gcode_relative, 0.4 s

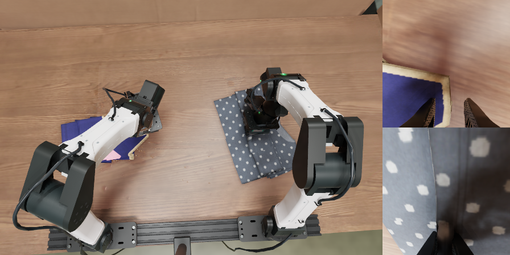R 294 -217 30, -20 25 -95, 5 -96 -26, 12. L 333 124 28, 22 8 -97, 26 -97 -2, 27. Camera 68 -11 828, 30 -2 -95, -5 -100 0

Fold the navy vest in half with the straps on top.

T1 G91 G1 X0.0 Y0.0 Z0.0 A0.0 B0.0 C0.0 S0.0
T2 G91 G1 X0.4 Y3.4 Z-8.9 A0.1 B0.4 C3.8 S28.4
